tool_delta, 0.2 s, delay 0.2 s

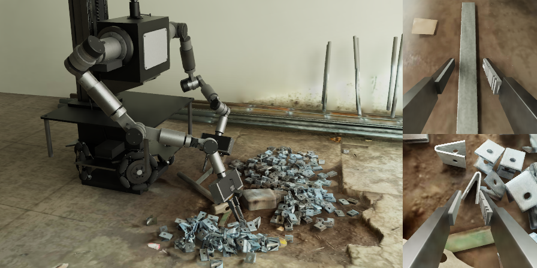R 148 903 1529, 39 89 -23, -52 0 -86, 24. L 34 893 1946, -27 77 -58, -90 0 43, 40. Camera 910, 0 34 94, 100 0 0

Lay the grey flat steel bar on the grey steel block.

R500500500500500500476 L502500500500500500501
